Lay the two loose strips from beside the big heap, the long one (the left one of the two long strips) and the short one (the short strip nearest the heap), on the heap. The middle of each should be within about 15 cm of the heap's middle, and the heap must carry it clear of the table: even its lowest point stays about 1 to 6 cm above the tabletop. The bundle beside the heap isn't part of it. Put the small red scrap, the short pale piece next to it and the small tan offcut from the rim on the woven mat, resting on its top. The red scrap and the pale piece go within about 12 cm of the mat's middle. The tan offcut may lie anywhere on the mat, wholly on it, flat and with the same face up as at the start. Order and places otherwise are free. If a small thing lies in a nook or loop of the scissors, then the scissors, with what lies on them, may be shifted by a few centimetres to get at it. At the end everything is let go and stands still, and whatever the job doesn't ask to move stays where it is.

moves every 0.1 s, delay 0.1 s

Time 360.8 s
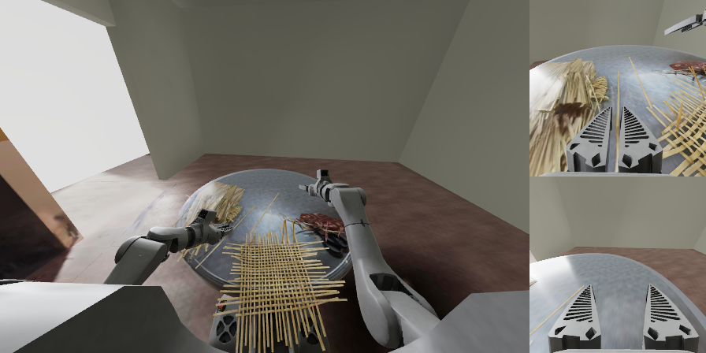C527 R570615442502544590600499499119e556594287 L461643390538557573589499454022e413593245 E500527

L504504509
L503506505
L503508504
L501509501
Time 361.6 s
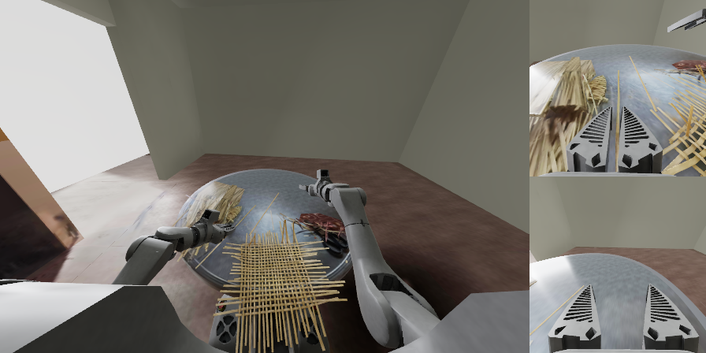C527 R570615442502544590600499499119e556594287 L463646392539556573589499454022e414594248 E500527

L496507495
L496506496499500501495
L496506497499500501495
L497505498499500501495
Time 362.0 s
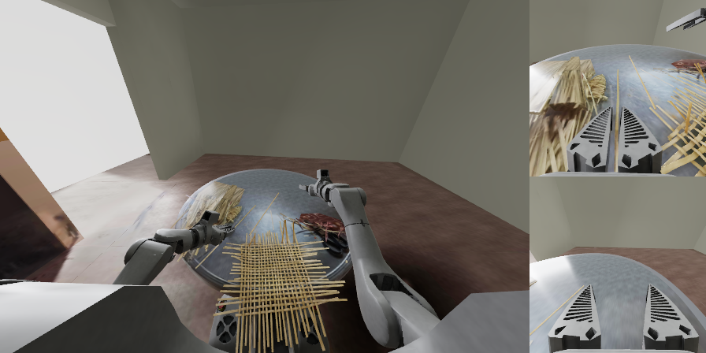C527 R570615442502544590600499499119e556594287 L462647392539556573588500453017e414594247 E500527

L498505498499500501495
L498505497499500501495
L498505497499500501495
L499505497499500500495
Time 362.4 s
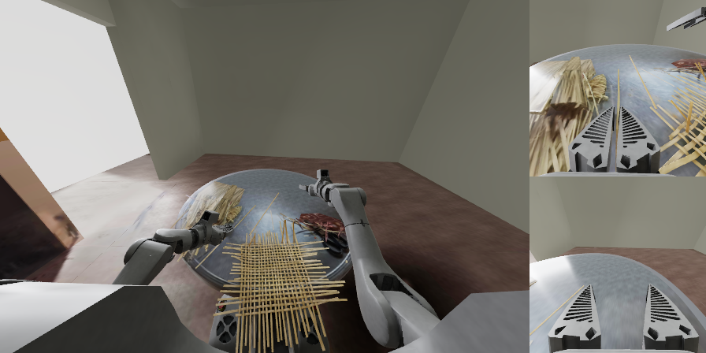C527 R570615442502544590600499499119e556594287 L462647392539556573588500453009e414594247 E500527

L499505498499500500495
L499505498
L499504498
L499504498
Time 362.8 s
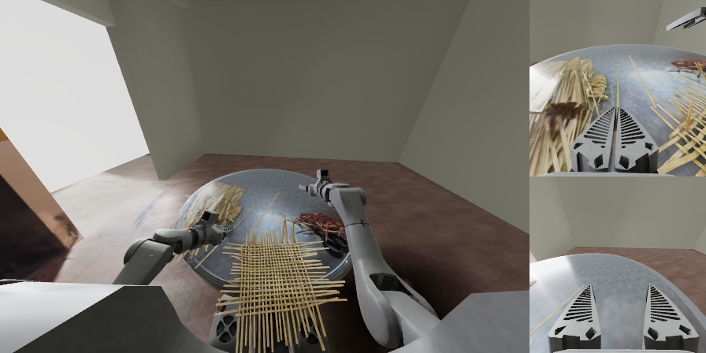C527 R570615442502544590600499499119e556594287 L462647392539556573588500453003e414594247 E500527

L499505498
L499505498499500500509
L499504498
L499504498
L499505498
L499505498
L499504498
L499504498
L499505498
L499498498498500500507
L499492498
L499476499
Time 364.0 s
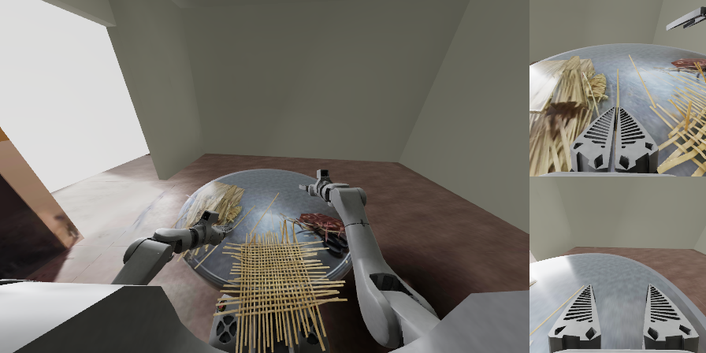C527 R570615442502544590600499499119e556594287 L462647391539557572588499453003e413594248 E500527

L501460502
L498455510501499500500
L494457517
L489470527502496500500
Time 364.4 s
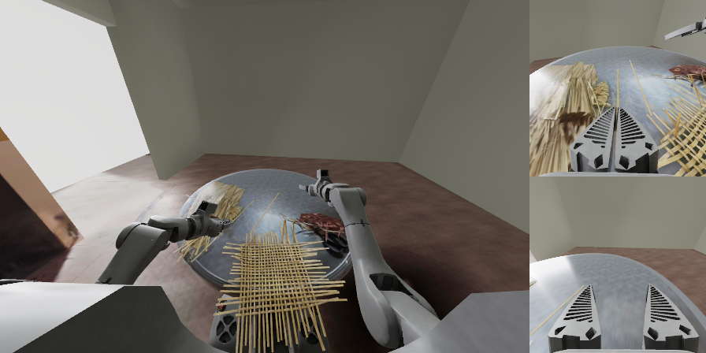C527 R570615442502544590600499499119e556594287 L460633393538558572589499454003e412593253 E500527

L484483533502494500500
L483493535500493500500
L491496523500496501500
L491496524501497501500
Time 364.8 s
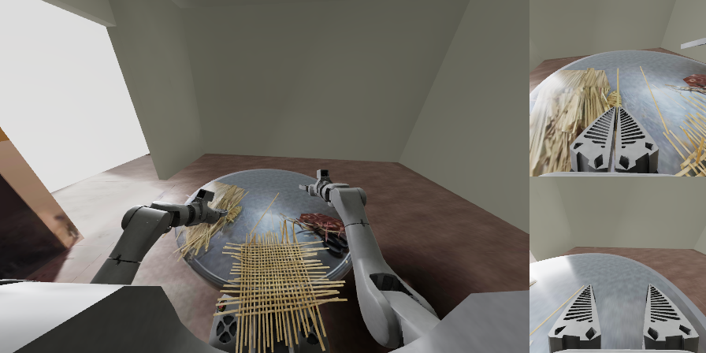C527 R571615442502544590600499499119e556594287 L454629404532558575592499461003e413592262 E500527

L487499529500495500500
L484497536501494500500
L492496525501496500500
L491496525501497501500
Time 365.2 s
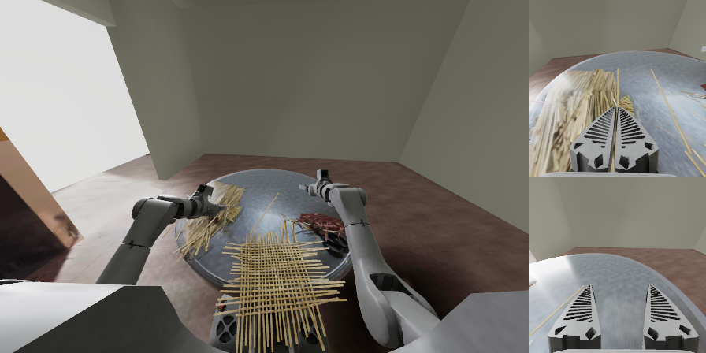C527 R570615442502544590600499499119e556594287 L448629415527558577595499468003e415591271 E500527

L488498530500496501500
L484497535501494501500
L491495525501496500500
L494499521501497500500
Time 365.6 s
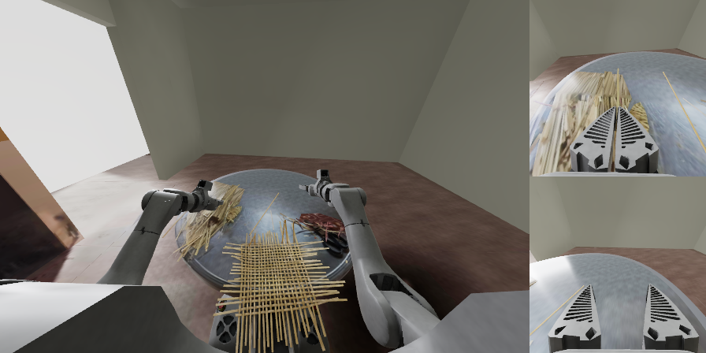C527 R570615442502544590600499499119e556594287 L443629425522558578596499474003e417589278 E500527

L492502522501497501500
L492503521500497501500
L494501518500498501500
L496500514501498501500
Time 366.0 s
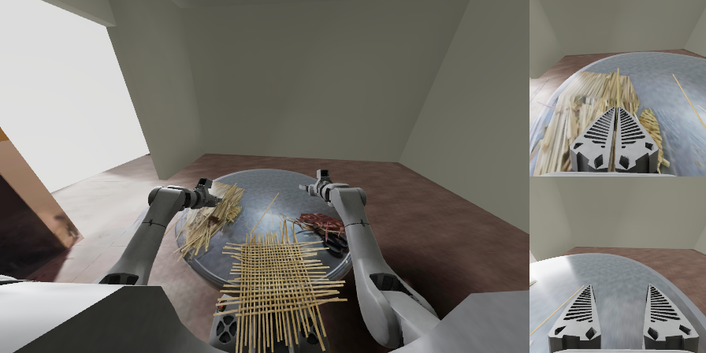C527 R570615442502544590600499499119e556594287 L440631431519559579597499477003e418588283 E500527

L499503509
L502506504
L502506502
L502506501
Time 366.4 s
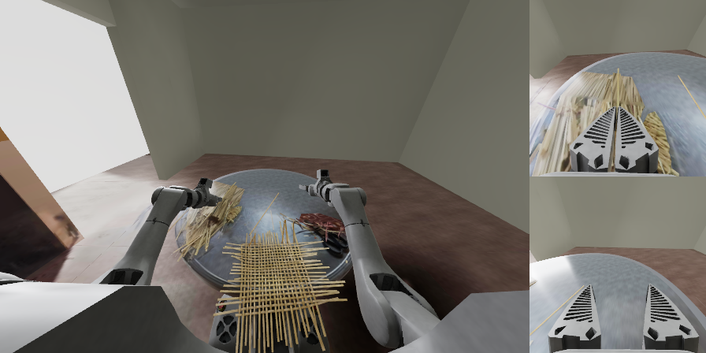C527 R570615442502544590600499499119e556594287 L438632434517558579598500479003e419588285 E500527

L502507500
L502508500
L502508501
L502505501
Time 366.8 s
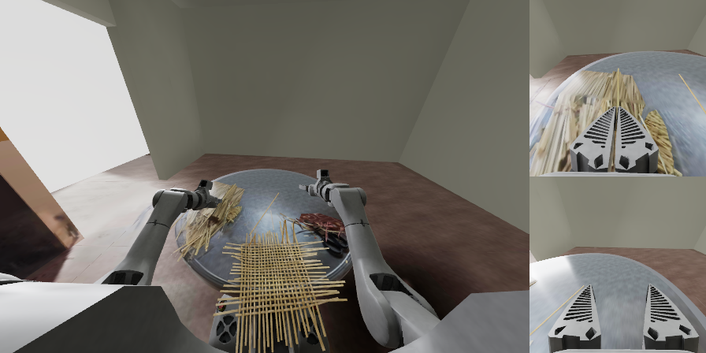C527 R570615442502544590600499499119e556594287 L438635434517558579598500479003e419588284 E500527

L502502501500501500516
L502500500500501500516
L502499501500500501510
L503498501
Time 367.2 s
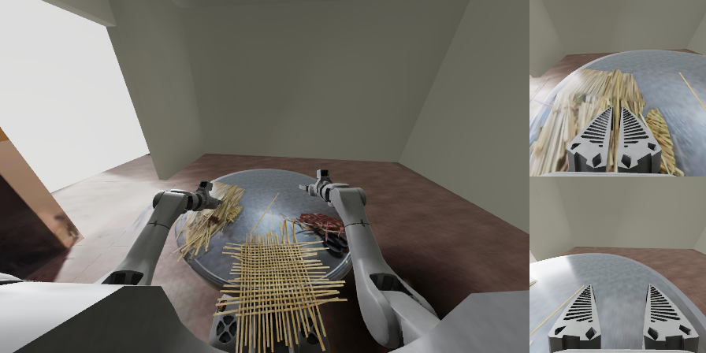C527 R570615442502544590600499499119e556594287 L438636433517559579598500479017e419588284 E500527

L503498501
hold
hold
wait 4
R499502492496493498460 L500494500
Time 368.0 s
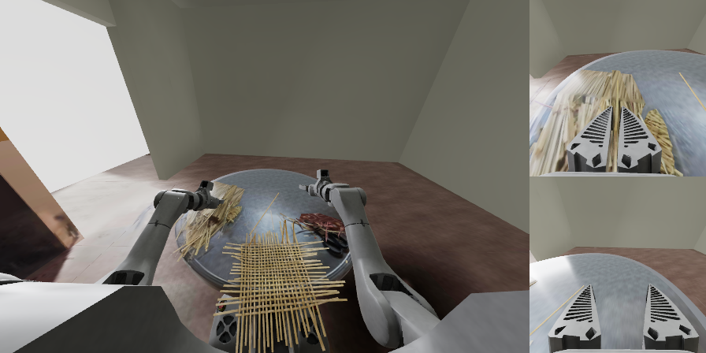C527 R570615442502544590600499499119e559594287 L439636434517559579598500479018e419588284 E500527

R499504483492487496460 L500487500
R503503480491484494460 L499477499
R503502480491484494460 L497471496
R505502480491484494460 L493472489501500499540
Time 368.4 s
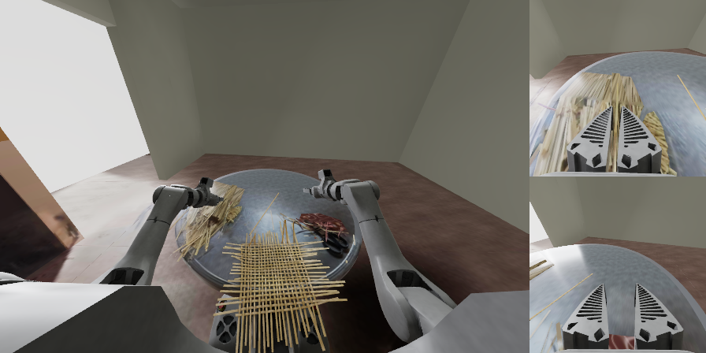C527 R569617435486555582598495520044e572593289 L439629433517559579598501479018e418588284 E500527

R505502481491484494473 L488476483501500499540
R506503481491485494489 L487483476500500499540
R507503481491485494500 L487486474500500499527
R507503481491485494500 L487487473499500499516
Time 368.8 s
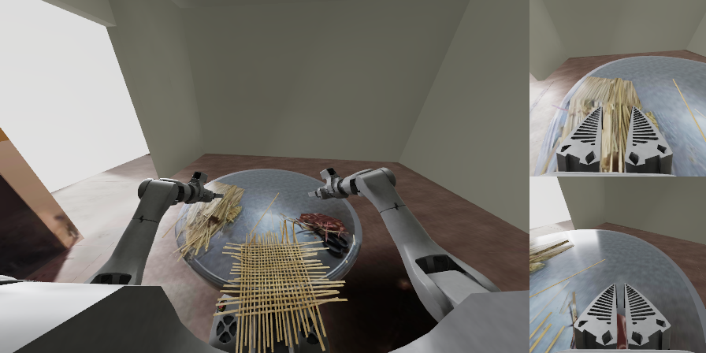C527 R567619427473565571591493541016e587588292 L435620427517558580598501479070e415587281 E500527

R509501482491485494500 L488488473499500499505
R507500483491484494500 L487486474
R508499485492485494500 L488487474
R508497486492485495500 L492493484
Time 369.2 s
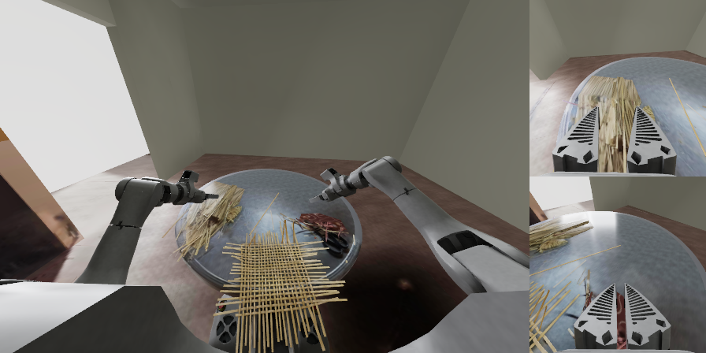C527 R567622418464577553578494562016e600578296 L430615417517558580598501479080e412588275 E500527

R506498485492485495500 L498499493
R507497487493485495500 L500500498
R506498487493484495500 Le494497497
R505499488495484493500e510472513 Le494496497
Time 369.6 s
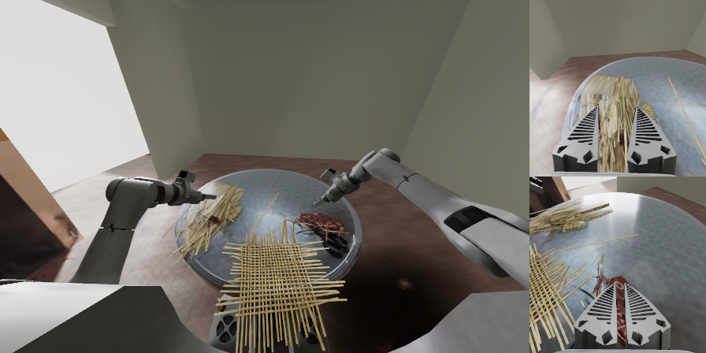C527 R567626408458586530559500581016e607566302 L430613414517558579598500478080e410587272 E500527

R504498489498484491500e512475508 L496500499
R505495489501484491500
R504499488501484491500
R501504484500483491500
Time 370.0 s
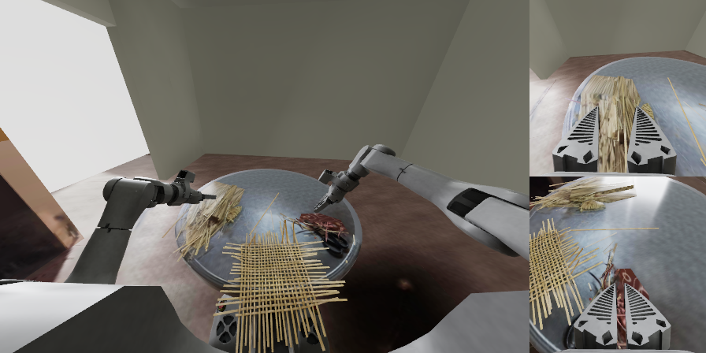C527 R568627403463591520542497591016e610559304 L429613414517558579598500479080e409587272 E500527

R500504484500482491500e508483503
R500505485500482490500e508481504
R502499491501483490500
R500501488500483491500
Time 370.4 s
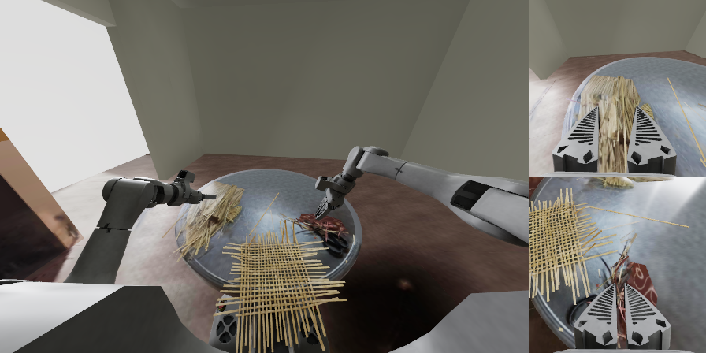C527 R569631395474596510515494599016e612555305 L429613414517558579598500479080e408586272 E500527

R498505485500483491500 Le494496498
R498507484500482491500e504486503 Le494496497
R499506485500482490500e504482505 L497501500
R499496497501490495500
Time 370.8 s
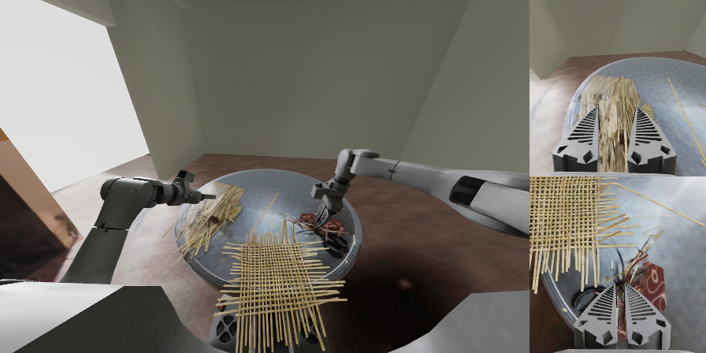C527 R569636387486599502490496599016e613552306 L429613414517558579598500479080e407586271 E500527

R499496498501491496500
R500503492500489494500
R498505490500489494500e501487504
R498499497500494497500e502485504
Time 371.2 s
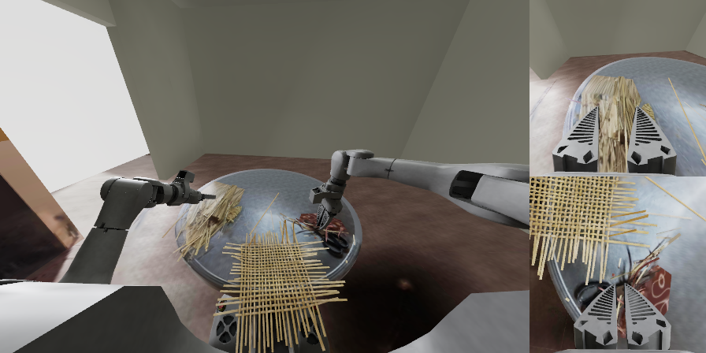C527 R569637384492600501479497598016e613548307 L428613414517558579598500479080e407586271 E500527

R497495501501495498500
R498498499501494497500 Le494495498
R499502495500493497500 Le493495497
R499502494500494497500e501485504 L498501500
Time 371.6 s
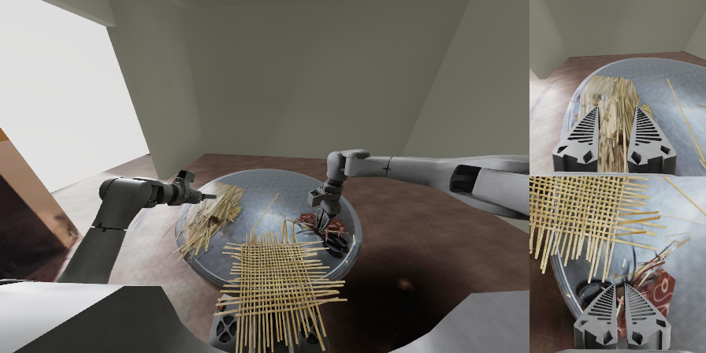C527 R569637383496600500470498595016e613544308 L428613414517558580598500479080e406585271 E500527

R500502495500494497500e501481505 L502501499
R497494503502494497500
R497496502501496498500
R498499500
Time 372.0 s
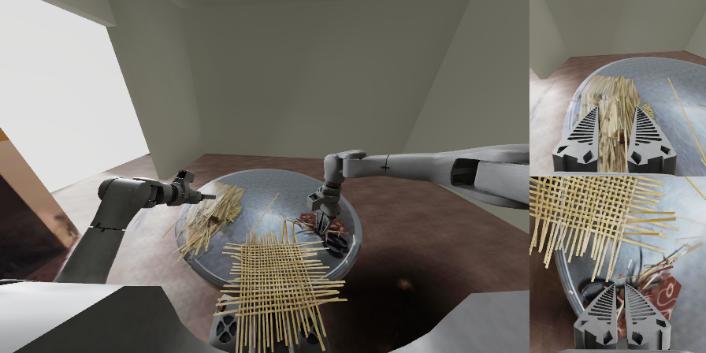C527 R568638381500600500464500593016e613541309 L428614414517558579598500479080e406584271 E500527

hold
hold
hold
hold
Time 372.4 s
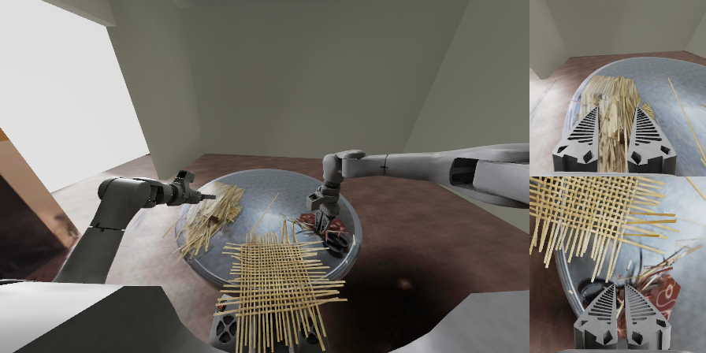C527 R568638381500600500464500593016e613540310 L428614414517558579598500479080e405584271 E500527

hold
R494503498500495500500
R488506495500489500500
R485509494500488501500
R486510495500490501500e497490505
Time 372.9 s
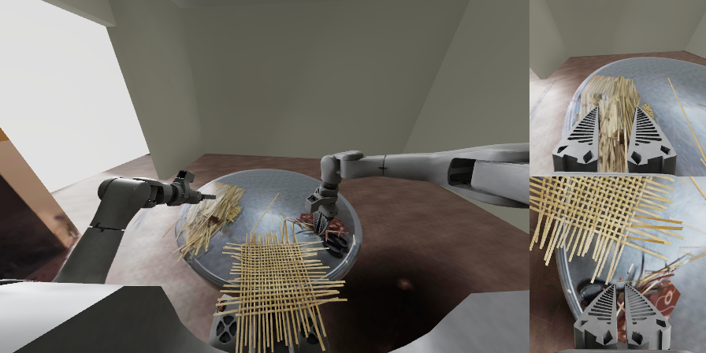C527 R566639380500600500455500589016e613540310 L429614414517558579598500479080e405584271 E500527

R492511496500494500500e497488506
R495501506
R497504504
R498508501
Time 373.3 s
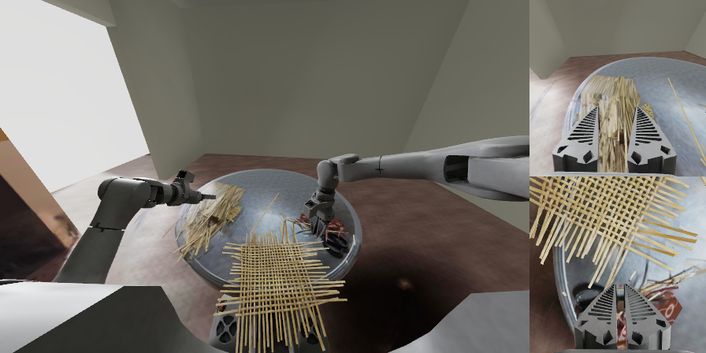C527 R563643379501600501448500586016e612537312 L429614414517558579598500479080e405584271 E500527

R499507499e498492504
R499507498e498490504
R497500506
R498503503
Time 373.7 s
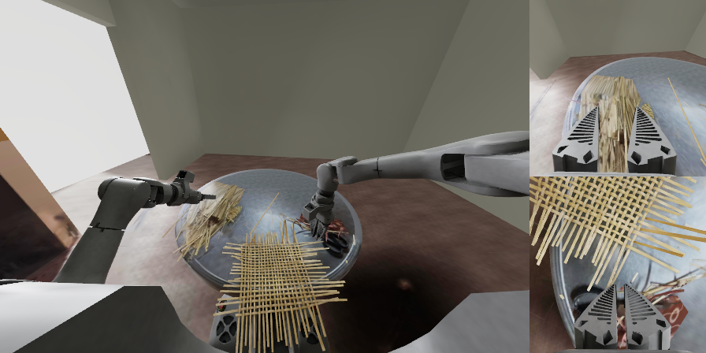C527 R563646379501600500448500586016e611536312 L429614414517558579598500479080e405584271 E500527

R499505500
R499505499
R499505499e497492503
R499505499e497491504
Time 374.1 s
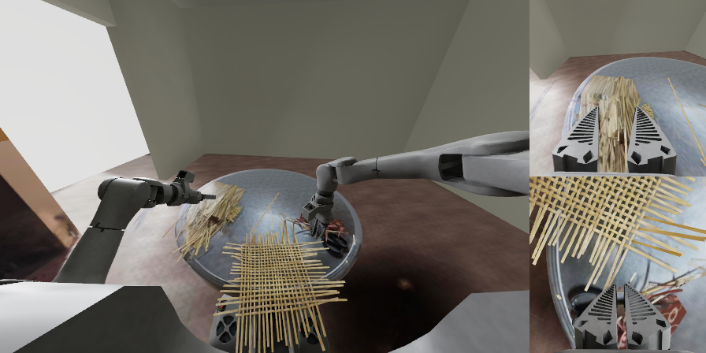C527 R563647379500600501449500586016e611536313 L429613414517558579598500479080e405584271 E500527

R499502500
R499502500
R499502499
R499502499
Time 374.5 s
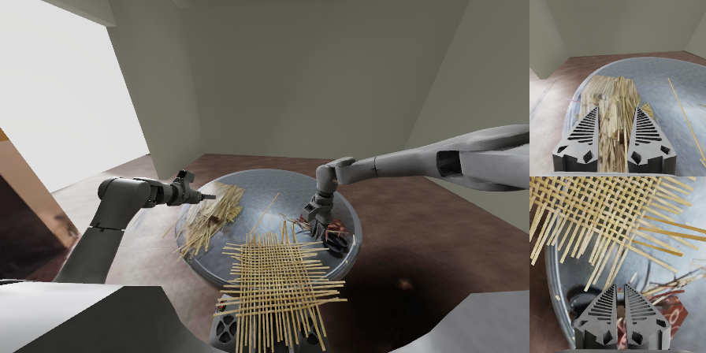C527 R563648379501600501448500586016e610534314 L429613414517558579598500479080e405584271 E500527

R499502499
R499502499
R499502499
R499502499
R499502499
R499502499499501501495
R499502499499501501495
R499502499500500501495
R499502499500500500495
R499502499500500500495
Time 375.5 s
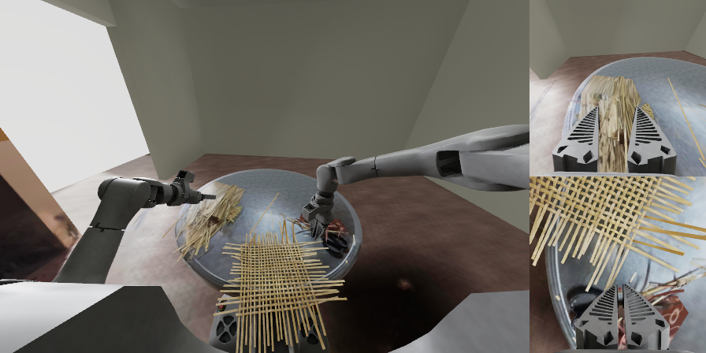C527 R563648379500600500449500586009e610534314 L429613414517558579598500479080e405584271 E500527

R499502499500500500495
R500502499
R500502499
R500502499
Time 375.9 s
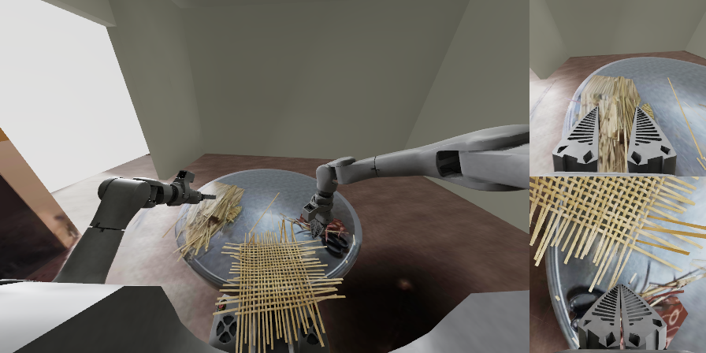C527 R563648379500600500448500586000e610534314 L429613414517558579598500479080e405584271 E500527

R500502499
R500502499
R500502499
R500502499
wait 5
R500502499500501500514
R500502499500501500514
R501502498499500500512
R501502497499500500505
R501502497
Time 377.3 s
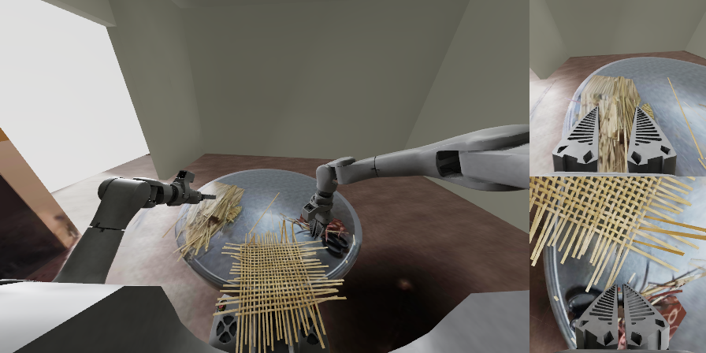C527 R563648380500600501449499586011e610534314 L429613414517558579598500479080e405584271 E500527

R501502497
R501502497
R501502497499501500515
R501502497499501500515
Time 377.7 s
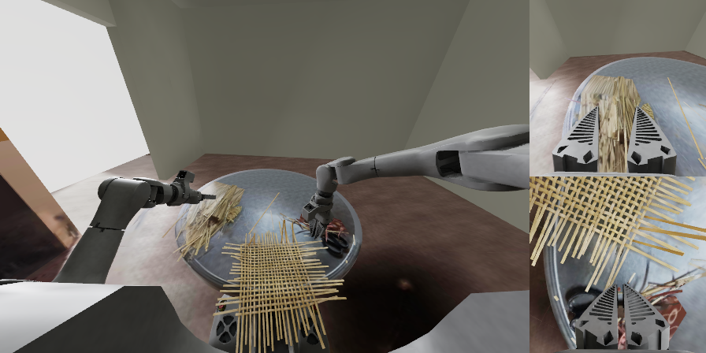C527 R563647380500600501448499586016e610534314 L429613414517558579598500479080e405584271 E500527

R501500497499501500510
R501499497
R501497499499503500491
R501496500500506500490e499490502
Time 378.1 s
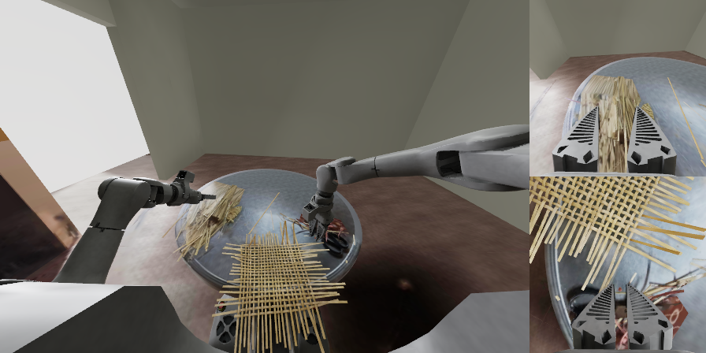C527 R563648379500600500449500586023e610533314 L429613414517558579598500479080e405584271 E500527

R501494502500510501494e499489502
R500490506501511501500
R500494504501507500500
R499497502
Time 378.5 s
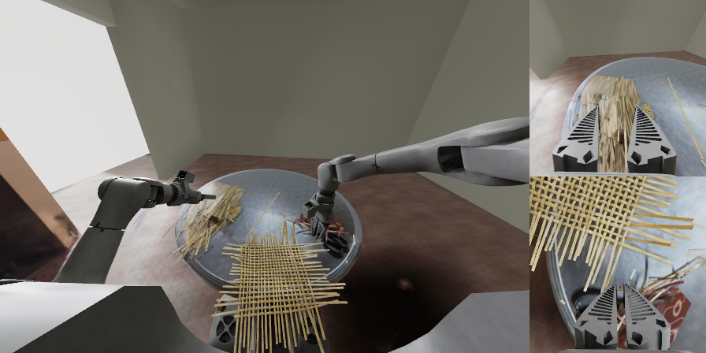C527 R565646379500600500460500592015e610531314 L429613414517558579598500479080e405584271 E500527

R498498501
R498498501
R498499502
R498499501
hold
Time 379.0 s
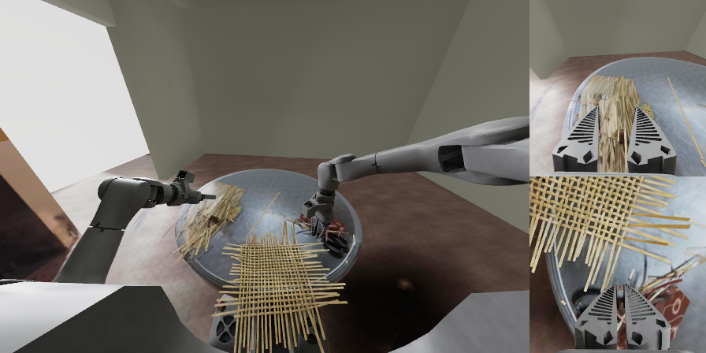C527 R564646379500600500461500592015e610531314 L429613414517558579598500479080e405584271 E500527

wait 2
R499501500
R499503500
R498505499
R498506499
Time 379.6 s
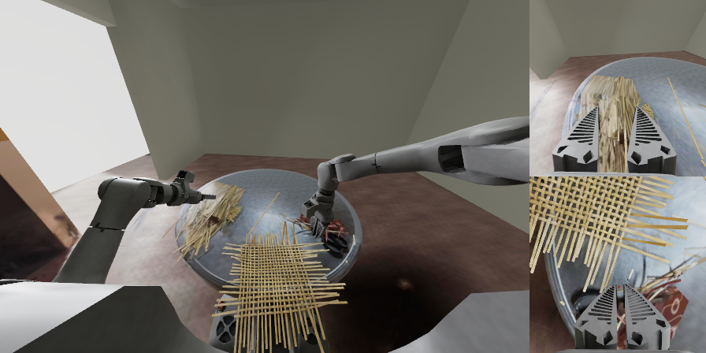C527 R564646379500600500461500592015e610531314 L429613414517558579598500479080e405584271 E500527

R499505499499499500500
R499505499
R499505498e497496503
R500505498e497495503
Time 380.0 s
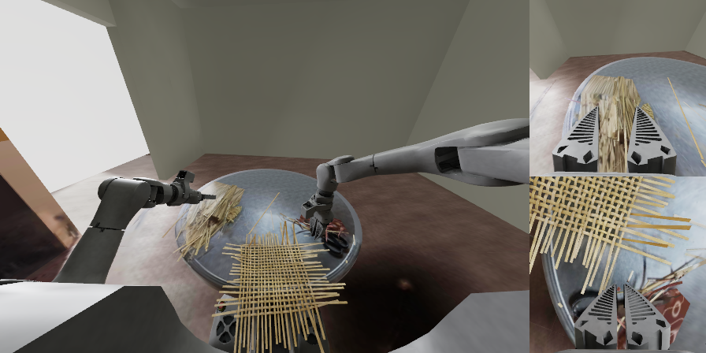C527 R563648379499600499460500592015e609531315 L429613414517558579598500479080e405584271 E500527

R501501502
R501502501
R501503499
R501504499
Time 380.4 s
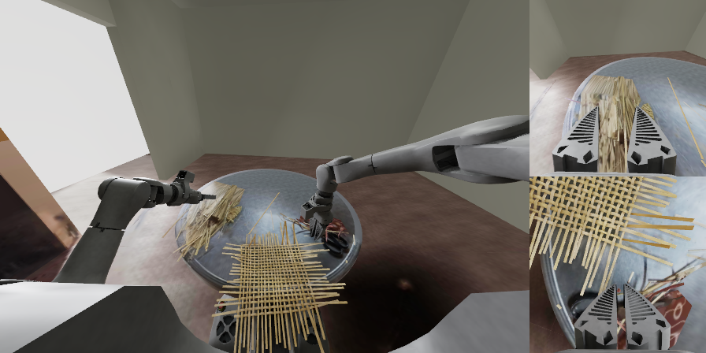C527 R563648380499600500460500592015e609530315 L429613414517558579598500479080e405584271 E500527

R501504498
R501503498
R501503497
R502503497
R502503497
R501503498
R501503498
R501503498
R501503498500500500495
R501503498500500500495
R501503498500500500495
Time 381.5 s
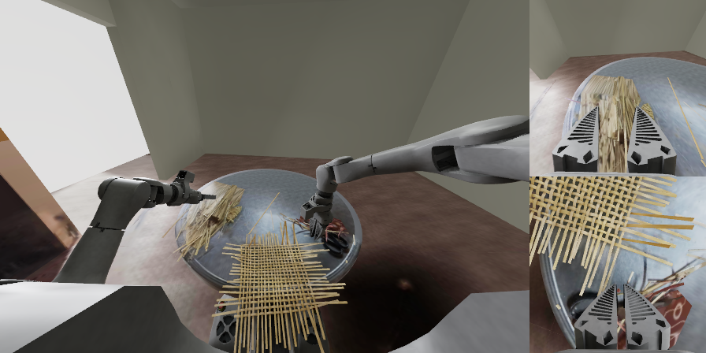C527 R563648379499600500460500592010e609530315 L429613414517558579598500479080e405584271 E500527

R502501499500500499495
R502501499500500499495
R502501499500500499495
R501501499500499500495
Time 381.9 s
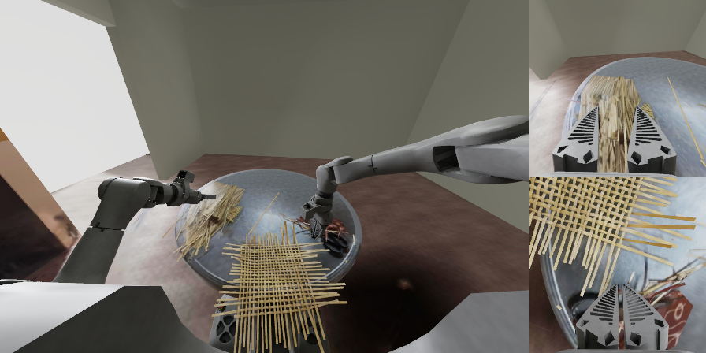C527 R563648379500600500461500592006e609530315 L429613414517558579598500479080e405584271 E500527

R501501499499499500495
R501501499499499500509
R502501499
R501501498
